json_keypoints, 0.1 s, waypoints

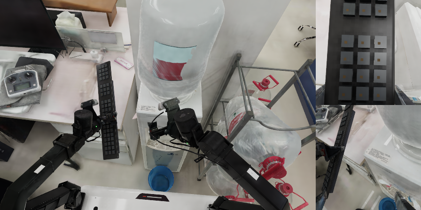R 260 -33 310, 59 59 -56, 55 -79 -27, 88. L 335 206 182, 80 -24 -55, 3 -90 44, 81. Camera -81 -44 932, 55 3 -84, 8 -100 1
{"right": {"points": [189.5, -103.4, 376.6, 230.4, 10.1, 324.2, 289.3, -75.5, 295.6]}, "left": {"points": [239.0, 234.7, 247.8, 336.6, 160.3, 204.1, 333.5, 251.4, 159.7]}}

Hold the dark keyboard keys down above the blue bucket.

{"right": {"points": [203.0, -75.2, 392.7, 230.4, 41.6, 338.8, 293.0, -38.8, 303.9]}, "left": {"points": [209.7, 219.6, 252.5, 309.8, 151.2, 228.0, 317.6, 200.8, 195.1]}}
